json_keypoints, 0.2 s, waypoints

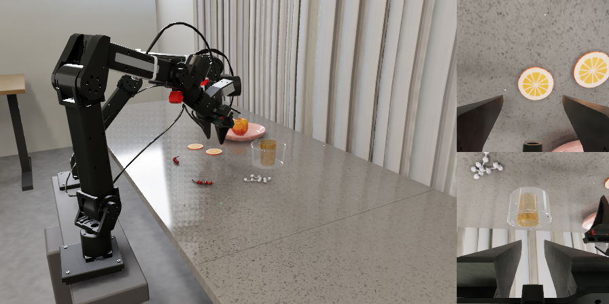R 390 -50 158, 74 20 -64, -26 97 1, 26. L 430 149 52, 2 0 -100, -22 98 -1, 75. Camera -31 -1004 457, 38 86 -34, 91 -41 0
{"right": {"points": [300.9, -73.7, 235.5, 395.5, -71.8, 158.2, 383.7, -27.3, 158.5]}, "left": {"points": [428.3, 149.2, 172.0, 420.2, 195.4, 51.8, 440.8, 102.4, 52.4]}}

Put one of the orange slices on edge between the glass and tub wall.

{"right": {"points": [300.7, -73.7, 235.5, 395.3, -71.5, 158.2, 383.6, -27.5, 158.6]}, "left": {"points": [428.0, 149.8, 168.2, 417.2, 196.8, 48.3, 438.2, 103.0, 48.2]}}
